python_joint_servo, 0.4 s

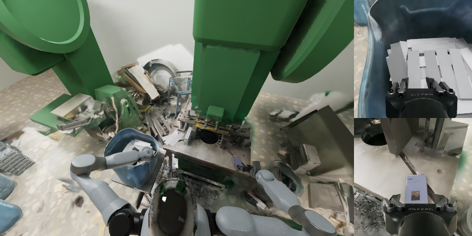R joints 4 -4 -75 95 83 -18 -5, 443 -544 66, 61 6 -79, 9 -100 0, 84. L joints 142 37 -81 -112 -156 -43 -83, 448 370 132, 22 53 -82, 92 -40 -1, 44. Camera -69 -19 1238, 67 2 -74, 1 -100 -2
right.servo_j([0.070, -0.077, -1.303, 1.663, 1.447, -0.319, -0.085])
right.gripper.move(0.084)
left.servo_j([2.486, 0.641, -1.416, -1.956, -2.721, -0.747, -1.444])
left.gripper.move(0.044)

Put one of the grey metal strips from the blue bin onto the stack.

right.gripper.move(0.085)
left.servo_j([2.507, 0.622, -1.402, -1.946, -2.713, -0.747, -1.416])
